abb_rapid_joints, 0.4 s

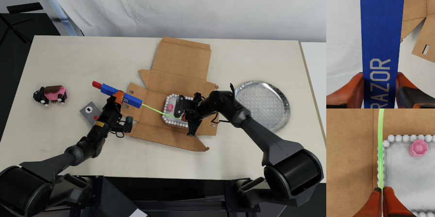R joints 20 94 -59 28 50 -67, 257 -78 121, 5 39 -92, 98 -19 -3, 4. L joints -28 83 -15 -7 -47 101, 329 170 154, 92 -31 -25, -19 23 -95, 34. Camera -5 -2 885, 37 1 -93, 2 -100 0
T_ROB_R: MoveAbsJ [20.4,94.4,-58.7,27.8,50.3,-67.3], vmax, fine, tool0;
T_ROB_R: g_MoveTo 4.0;
T_ROB_L: MoveAbsJ [-27.6,82.9,-15.1,-7.3,-47.5,100.7], vmax, fine, tool0;
T_ROB_L: g_MoveTo 33.6;

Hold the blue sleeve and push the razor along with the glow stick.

T_ROB_R: MoveAbsJ [18.9,92.8,-56.0,28.5,49.9,-69.9], vmax, fine, tool0;
T_ROB_R: g_MoveTo 0.0;
T_ROB_L: MoveAbsJ [-23.7,82.7,-15.2,-1.0,-46.6,98.0], vmax, fine, tool0;
T_ROB_L: g_MoveTo 0.0;
